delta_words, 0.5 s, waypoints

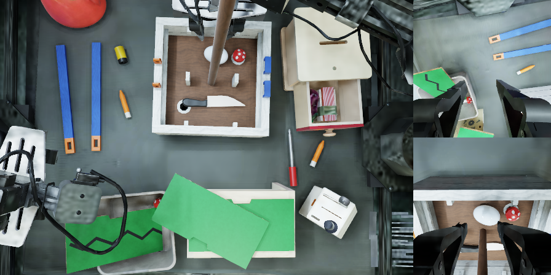R 31 570 216, -2 99 -12, 100 2 -4, 39. L -240 493 -47, 0 100 0, 18 0 98, 42. Camera 701, 3 100 3, 100 -3 0

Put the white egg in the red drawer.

R left 1 down 10 near 3 tipnear 1 tipright 1 close 1 L right 0 tipaway 0 open 1
